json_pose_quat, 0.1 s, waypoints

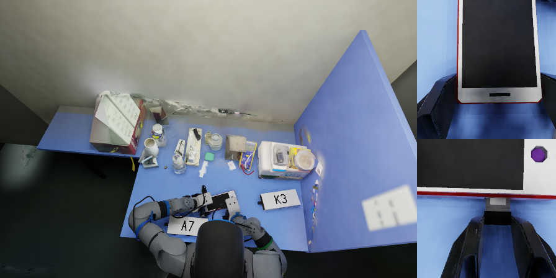R 203 -59 18, 48 18 -86, 35 -94 0, 23. L 226 48 15, 21 -59 -78, -94 -34 1, 69. Camera 6 42 1026, 50 2 -87, 8 -100 2
{"right": {"position": [0.203, -0.059, 0.018], "rotation": [0.047, -0.949, -0.169, -0.264], "gripper": 0.023}, "left": {"position": [0.226, 0.048, 0.015], "rotation": [0.195, 0.773, -0.540, 0.271], "gripper": 0.069}}

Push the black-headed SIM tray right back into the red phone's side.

{"right": {"position": [0.211, -0.056, 0.018], "rotation": [0.051, -0.948, -0.175, -0.260], "gripper": 0.013}, "left": {"rotation": [0.192, 0.774, -0.540, 0.269], "gripper": 0.058}}
